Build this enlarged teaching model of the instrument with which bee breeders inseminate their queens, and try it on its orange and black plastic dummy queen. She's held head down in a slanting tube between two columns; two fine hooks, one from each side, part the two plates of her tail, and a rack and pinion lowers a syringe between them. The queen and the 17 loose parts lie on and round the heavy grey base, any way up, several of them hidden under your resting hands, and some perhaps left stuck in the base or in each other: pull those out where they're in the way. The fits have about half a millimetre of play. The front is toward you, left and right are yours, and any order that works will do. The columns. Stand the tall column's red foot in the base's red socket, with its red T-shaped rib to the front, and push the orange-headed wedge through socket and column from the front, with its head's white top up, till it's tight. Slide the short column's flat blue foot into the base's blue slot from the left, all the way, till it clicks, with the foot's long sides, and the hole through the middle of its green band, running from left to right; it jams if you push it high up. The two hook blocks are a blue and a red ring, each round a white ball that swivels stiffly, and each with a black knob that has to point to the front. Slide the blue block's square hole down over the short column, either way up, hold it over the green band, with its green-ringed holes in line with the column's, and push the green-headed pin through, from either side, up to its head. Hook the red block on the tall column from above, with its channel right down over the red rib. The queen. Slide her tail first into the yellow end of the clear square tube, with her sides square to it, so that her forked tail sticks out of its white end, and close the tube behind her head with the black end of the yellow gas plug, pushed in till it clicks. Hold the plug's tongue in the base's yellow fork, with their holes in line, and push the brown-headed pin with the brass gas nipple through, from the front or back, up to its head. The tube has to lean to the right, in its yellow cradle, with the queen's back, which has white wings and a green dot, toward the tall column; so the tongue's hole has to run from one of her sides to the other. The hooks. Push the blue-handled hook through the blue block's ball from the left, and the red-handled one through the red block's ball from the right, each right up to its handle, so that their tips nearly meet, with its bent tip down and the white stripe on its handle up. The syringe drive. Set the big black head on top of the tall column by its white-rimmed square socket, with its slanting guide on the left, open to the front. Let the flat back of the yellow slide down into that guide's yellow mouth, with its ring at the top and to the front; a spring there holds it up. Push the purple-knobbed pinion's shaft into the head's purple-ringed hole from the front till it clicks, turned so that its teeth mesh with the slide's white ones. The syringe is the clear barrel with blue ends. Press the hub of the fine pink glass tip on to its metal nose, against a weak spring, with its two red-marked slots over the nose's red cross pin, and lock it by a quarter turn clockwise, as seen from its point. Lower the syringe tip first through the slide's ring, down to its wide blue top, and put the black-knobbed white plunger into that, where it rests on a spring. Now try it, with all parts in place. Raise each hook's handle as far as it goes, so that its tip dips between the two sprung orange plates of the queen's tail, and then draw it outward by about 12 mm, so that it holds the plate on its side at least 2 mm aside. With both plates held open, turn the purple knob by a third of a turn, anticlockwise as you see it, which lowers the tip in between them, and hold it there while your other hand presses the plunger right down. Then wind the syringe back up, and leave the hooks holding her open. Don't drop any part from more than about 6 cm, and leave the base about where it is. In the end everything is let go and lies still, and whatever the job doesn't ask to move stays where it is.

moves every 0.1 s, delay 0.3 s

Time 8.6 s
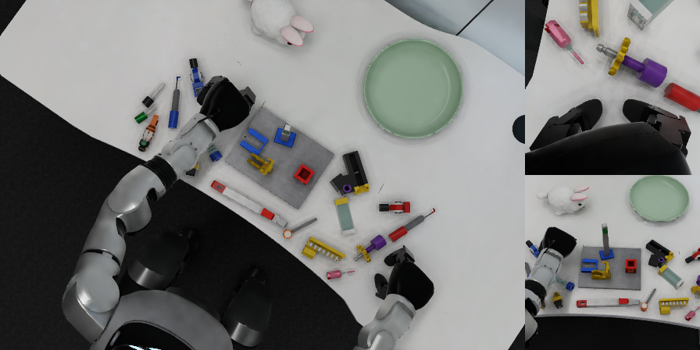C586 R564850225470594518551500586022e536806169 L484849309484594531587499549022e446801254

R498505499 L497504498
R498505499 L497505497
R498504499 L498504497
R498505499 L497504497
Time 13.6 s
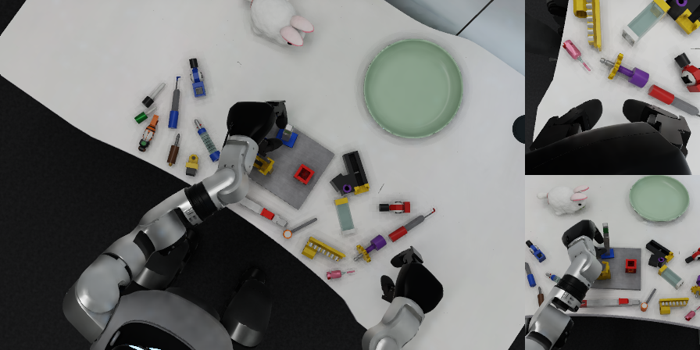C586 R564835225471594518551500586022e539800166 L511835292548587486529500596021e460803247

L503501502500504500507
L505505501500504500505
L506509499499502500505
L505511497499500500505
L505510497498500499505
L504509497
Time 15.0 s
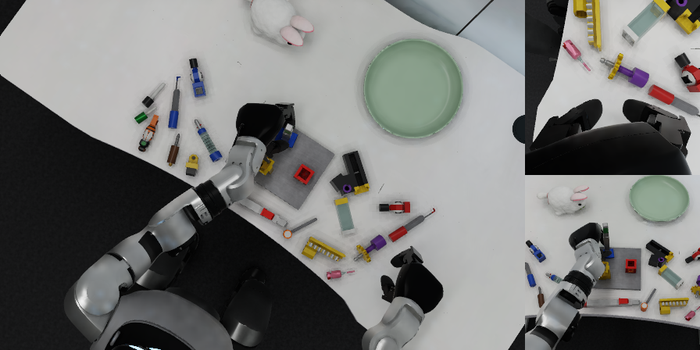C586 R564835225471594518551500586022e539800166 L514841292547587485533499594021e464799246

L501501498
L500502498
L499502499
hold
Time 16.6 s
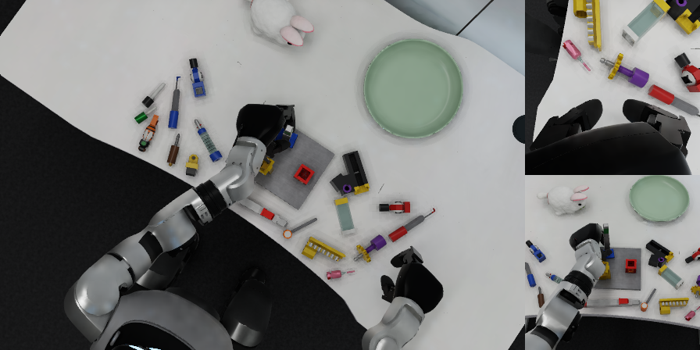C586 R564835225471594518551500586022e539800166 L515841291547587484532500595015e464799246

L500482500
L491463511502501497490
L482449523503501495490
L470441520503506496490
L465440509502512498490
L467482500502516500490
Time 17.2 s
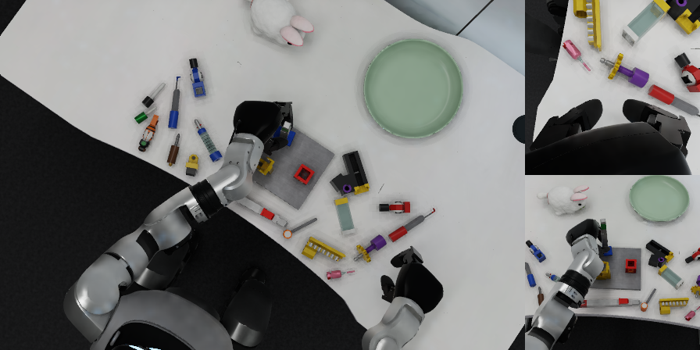C586 R564835225471594518551500586022e539800166 L510832295548586485531499595015e458800249

L473525494501517502490
L478544491499514501490
L480536495500510499490
L483526496499507497490
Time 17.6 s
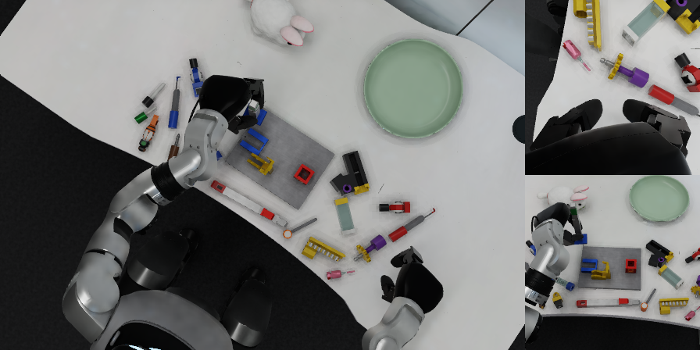C586 R564835225471594518551500586022e539800166 L497826297543587478545500590015e445802254

L485521497499505496490
L491510500500503496490
L495504501
L496503501
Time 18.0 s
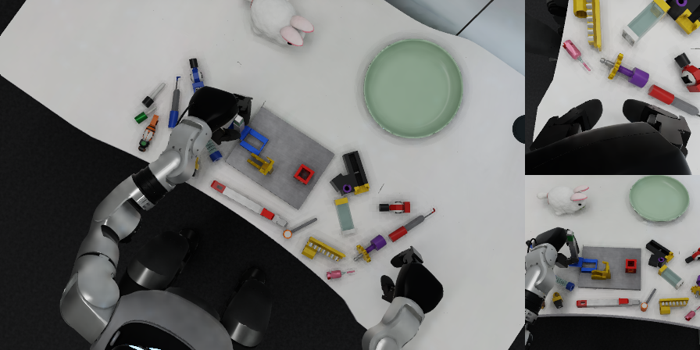C586 R564835225471594518551500586022e539800166 L490838294541587473554500584015e438807250

L496503500
L495503500
L495503501
L497501501
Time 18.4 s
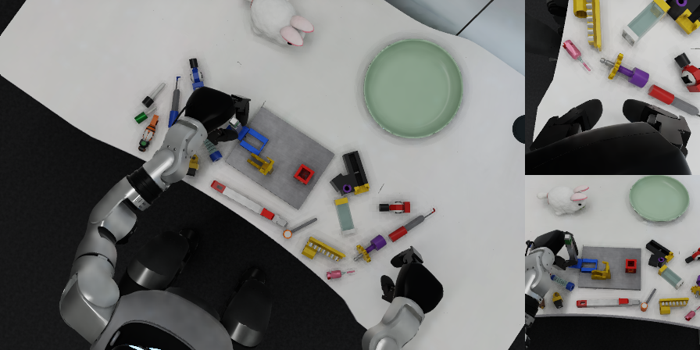C586 R564835225471594518551500586022e539800166 L490838295542587474556498583015e437808250

L500497503
L501496502
L501497502
L501497501
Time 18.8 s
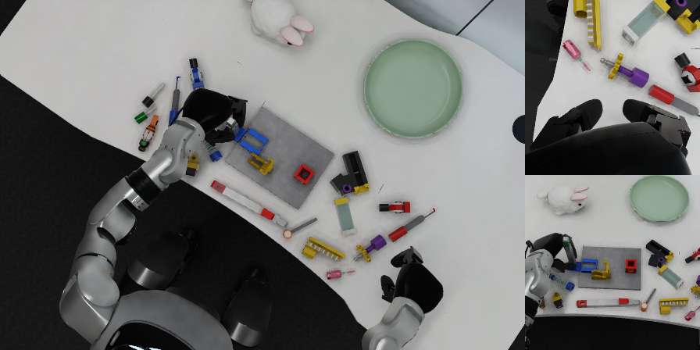C586 R564835225471594518551500586022e539800166 L489840294542586472555501584015e436808250

L501498501
L501498501
L501498501
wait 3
L500504501499498501490
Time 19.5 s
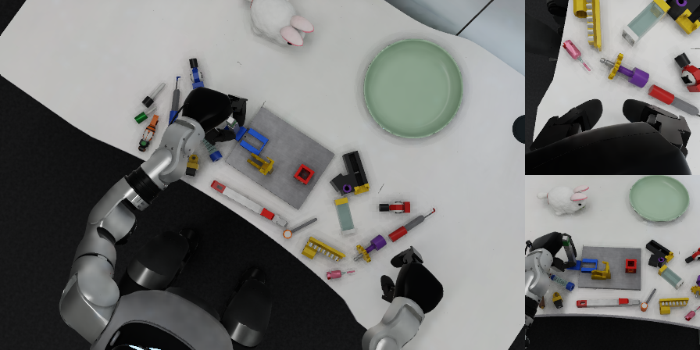C586 R564835225471594518551500586022e539800166 L489840295542586473555500584015e437808250

L500507501499497501490
L499508501499497501490
L502506498498498500490
L505504496498499499490
L505503496
L505502497498499498490
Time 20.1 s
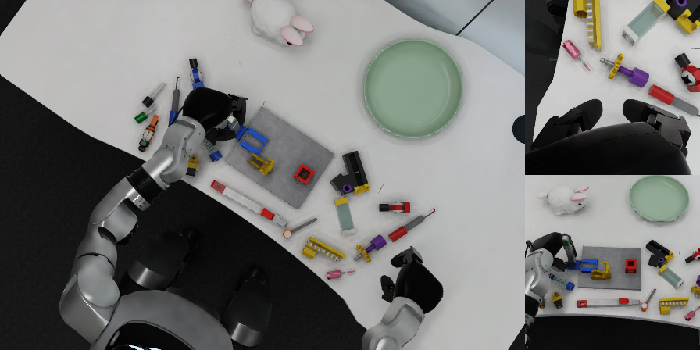C586 R564835225471594518551500586022e539800166 L489841295543586473553500585015e437808250

L506503496498500498490
L505503495
L504502496
L505502495
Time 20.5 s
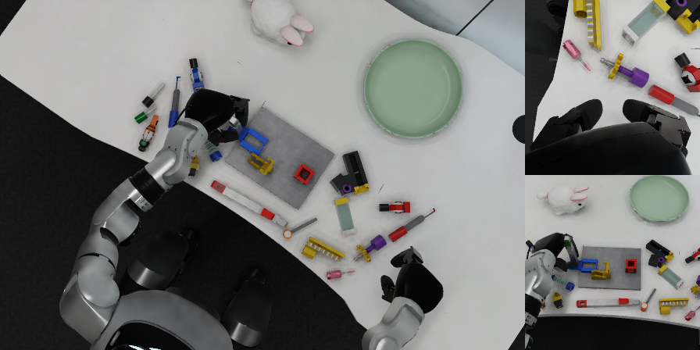C586 R564835225471594518551500586022e539800166 L490841295545585472552501586015e438808249

L505502495
L504502496
L504502495
L504502496
L504502496
L503502496
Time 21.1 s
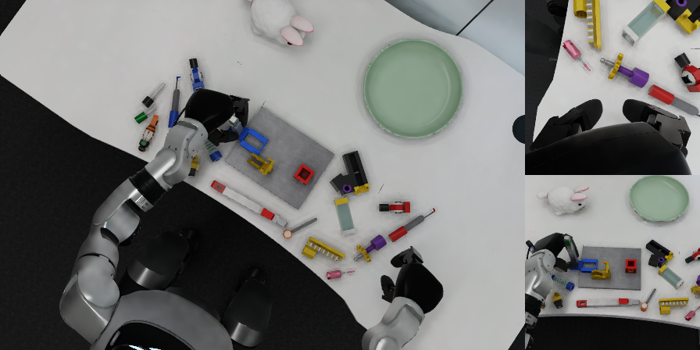C586 R564835225471594518551500586022e539800166 L491841295545585473551500586015e438808249

L503502497
L502502497
L502502497
L502502497
L502502497
L502502497
L502502497
L502502497
L502502497
L500502499
L497502500500501502490
L496502501
L497502501
L497502501
L497502501
L497502501
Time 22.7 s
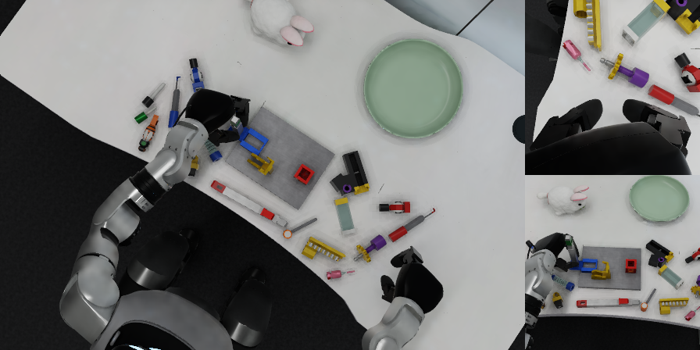C586 R564835225471594518551500586022e539800166 L491841295545585472552500585015e438808249

L497502501
L496502501
L497502501
L497502501
L497502501
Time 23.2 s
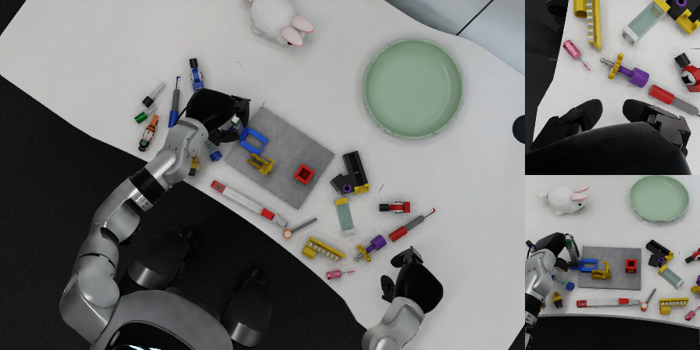C586 R564835225471594518551500586022e539800166 L491841295544585472553500585015e438808249

L497502500
L497502500
L498501500
L498501500
L498501500
L498501500
hold
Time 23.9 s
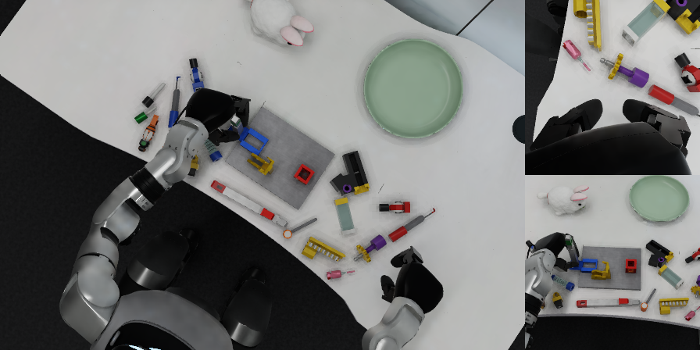C586 R564835225471594518551500586021e539800166 L491841295544585472553501585015e438808249

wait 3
L499500500
L499499500501500500490
L502499499500500499490
L505499497499500498490
L507499496499500497490
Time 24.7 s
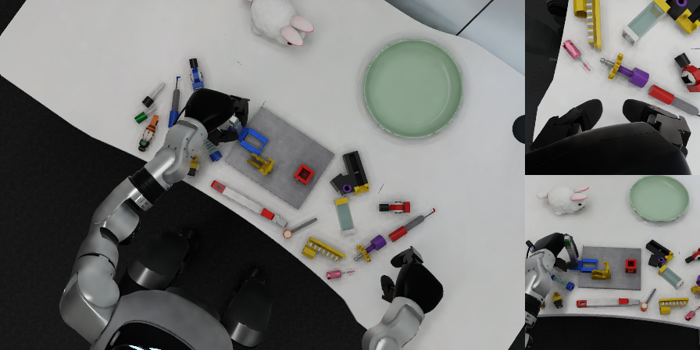C586 R564835225471594518551500586021e539800166 L490841295544585472552501585015e438808249

L507499496
L506499496
L506499496
L507499496
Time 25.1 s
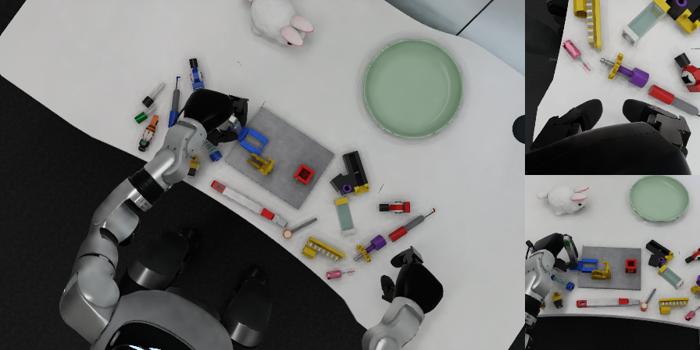C586 R564835225471594518551500586021e539800166 L490841295545585472551501586015e438809249

L506499496
L506499496
L506499497
L504499498
L503499499
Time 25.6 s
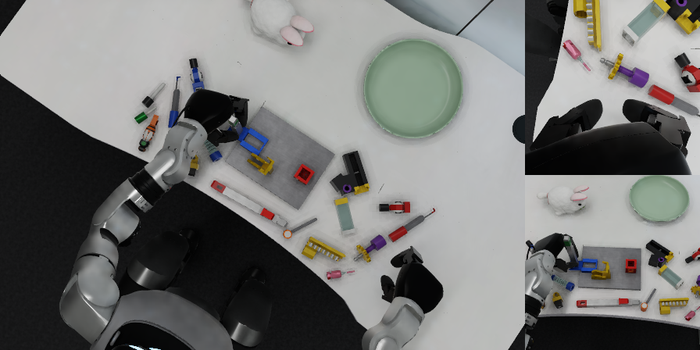C586 R564835225471594518551500586021e539800166 L491841294546585472551500586015e438809249

L502499499
L502499499
L502499499
L502499499
L502499499
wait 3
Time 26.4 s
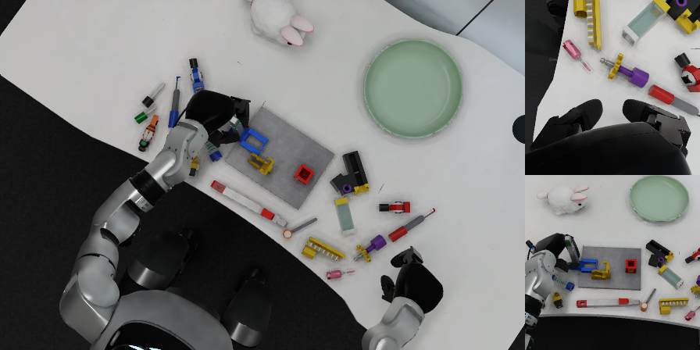C586 R564835225471594518551500586021e539800166 L491841294546584472552500585015e438809249

L504500498
L508500496
L510500494
L512499493
L511499493
L505500496
L504500498
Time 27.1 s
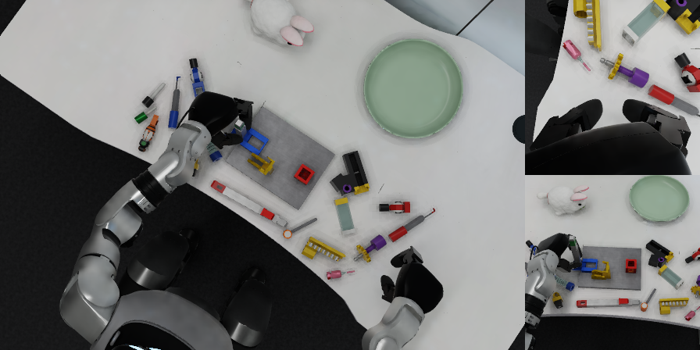C586 R564835225471594518551500586021e539800166 L495841291547583471553500585015e440809248

L504500498500499499490
L505500497498500497490
L506500496500500501490
L504499497503500505490
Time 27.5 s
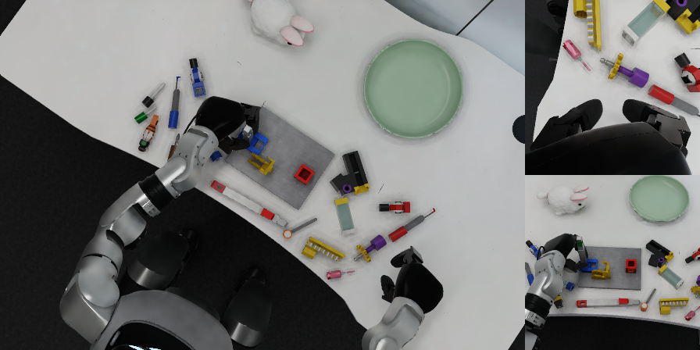C586 R564835225471594518551500586021e539800166 L496841291547583471552500586015e441810248

L500500501502499503490
L498500501500500498490
L498499501499500497490
hold
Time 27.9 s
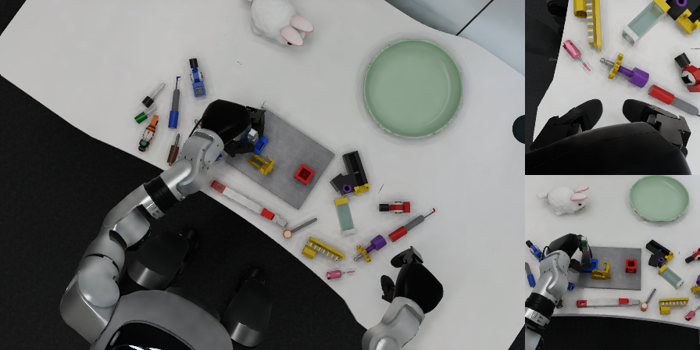C586 R564835225471594518551500586021e539800166 L498841289546584472552501586015e443810247

L498500502
L498500501
L498500501
L498500501
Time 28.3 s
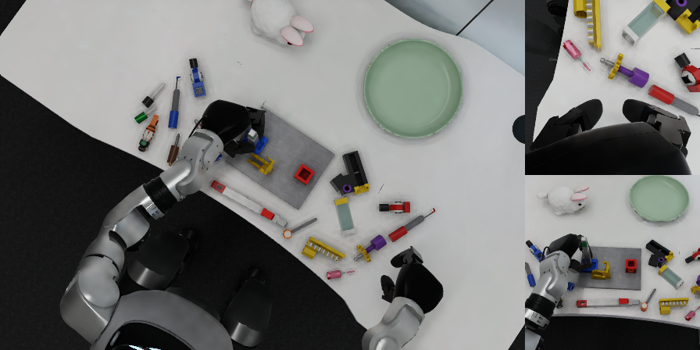C586 R564835225471594518551500586021e539800166 L499841289548583471552500585015e442810247

L499500501
L499500502
L499500501
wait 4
L499500501500500500522
L500500500500500500522
L500500500500500500514
L500500501501500500511
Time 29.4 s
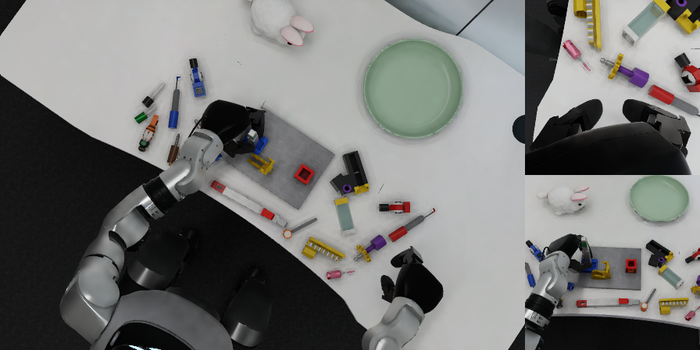C586 R564835225471594518551500586021e539800166 L498841289548583470552500585015e442810247

L501499501501500500508
L501499500501500500507
L500500500500500500506
L501500500500500500505
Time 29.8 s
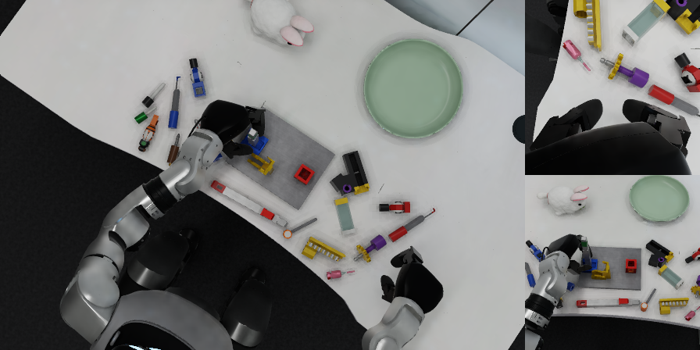C586 R564835225471594518551500586021e539800166 L498841289548583470552501585026e442810247

L501500500500500500505
L496493503500500500505
L492485505500500500505
L489477507500500499505
L487475507
L480467506
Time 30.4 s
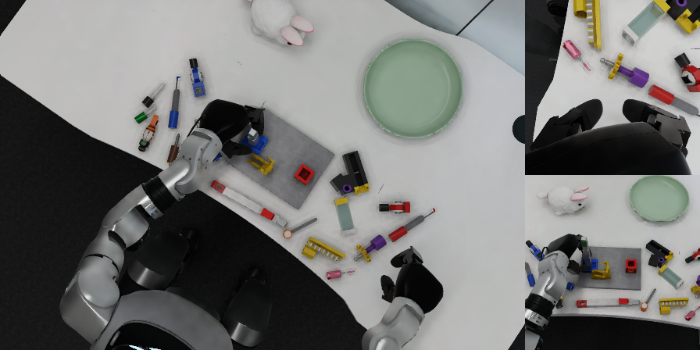C586 R564835225471594518551500586021e539800166 L497840290547583470552501585027e441809248

L475459504499499499500
L467448499502501501500
L464441494505503502500
L473460499516510507500
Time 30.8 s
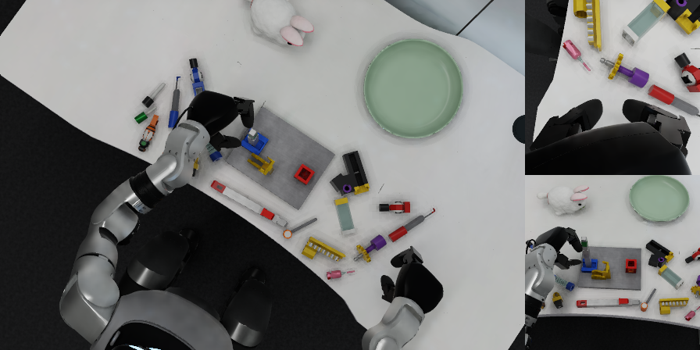C586 R564835225471594518551500586021e539800166 L490829292547583470552501585027e435807250

L485482507525516511500
L493503512529522515500
L495510513529525516500
L494517508525528515500
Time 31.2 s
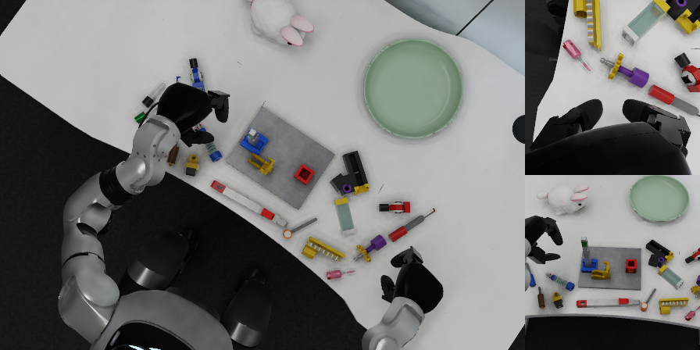C586 R564835225471594518551500586021e539800166 L481815292538590480561492579027e426802253

L493520503522531514500
L490524493517534513500
L486527487513536513500
L478529477506538512500
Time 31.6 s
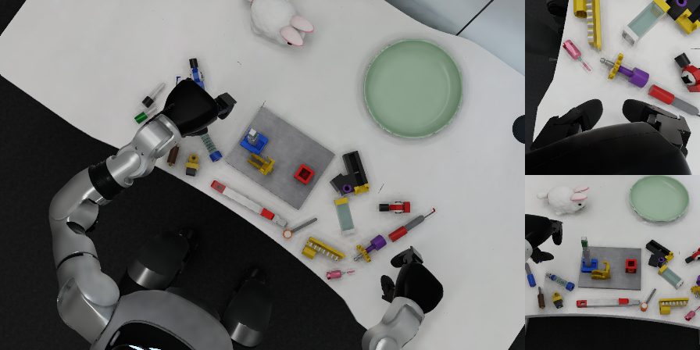C586 R564835225471594518551500586021e539800166 L480819295518598501586483548027e421799254

L471532470500539512500
L481538473495531508500
L492547479493522506500
L498531491496510503500
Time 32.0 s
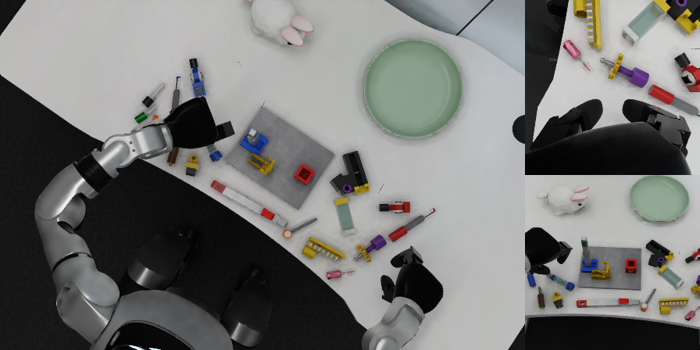C586 R564835225471594518551500586021e539800166 L474830287505600506600494502027e418796254

L495514500499503503500
L496501504
L498499505
L499498504
